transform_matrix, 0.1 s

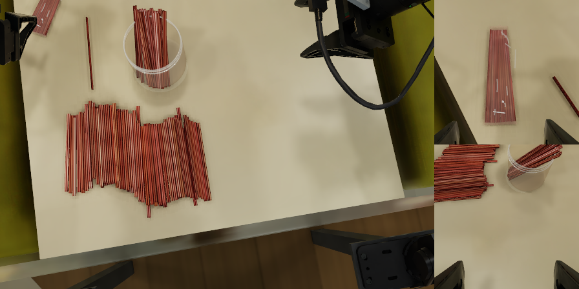R 327 -151 213, 4 64 -77, 100 -8 -2, 65. L 468 258 89, 59 -35 -73, -50 -87 2, 59. Camera 121 -3 729, 15 -2 -99, -16 -99 0
right matrix: 0.077 0.996 0.040 0.327 0.765 -0.085 0.638 -0.151 0.639 -0.018 -0.769 0.213; gripper: 0.065
left matrix: 0.640 -0.498 0.585 0.468 -0.355 -0.867 -0.350 0.258 0.682 0.016 -0.732 0.089; gripper: 0.059

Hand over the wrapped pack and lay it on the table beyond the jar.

right matrix: 0.077 0.996 0.040 0.327 0.766 -0.085 0.638 -0.151 0.639 -0.019 -0.769 0.213
left matrix: 0.627 -0.498 0.600 0.470 -0.352 -0.867 -0.353 0.258 0.695 0.010 -0.719 0.094; gripper: 0.060
